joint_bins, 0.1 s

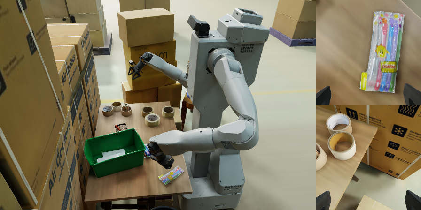R joints 1 -17 -33 105 28 -41 76, 526 -485 221, 70 31 -65, 41 -91 0, 79. L joints 19 79 -50 -106 -10 -28 70, 360 401 108, -26 -22 -94, -65 76 0, 81. Camera 502 1334 1161, -9 -82 -56, -99 11 0

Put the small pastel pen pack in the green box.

128 128 128 128 128 128 128 227 126 128 127 129 123 125 125 233
